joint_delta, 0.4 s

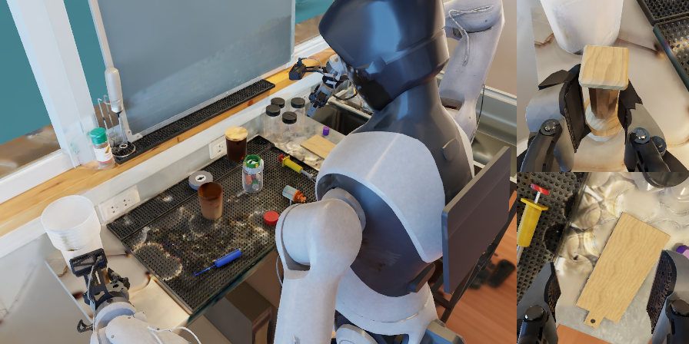R joints 88 -51 -84 -116 44 0 39, 421 -282 178, 38 18 -91, 42 -91 0, 69. L joints 121 -45 -128 -101 36 -34 -14, 402 498 74, 91 -27 -31, -28 -96 0, 21. Camera -282 681 903, 54 -55 -64, -71 -70 0

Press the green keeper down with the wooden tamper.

R500500500500500500500501 L518514459379431573420479
